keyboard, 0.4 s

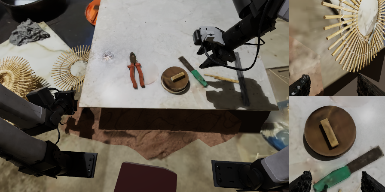R 187 414 296, -49 87 1, -2 -2 100, 55. L -356 615 243, -2 73 69, 5 -69 73, 51. Camera 703, -3 93 36, 100 3 0

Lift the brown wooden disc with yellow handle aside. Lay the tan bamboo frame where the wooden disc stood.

R> a17 f16 w8 q8 x7 L> a2 f16 w2 i1 q4 l3 x1
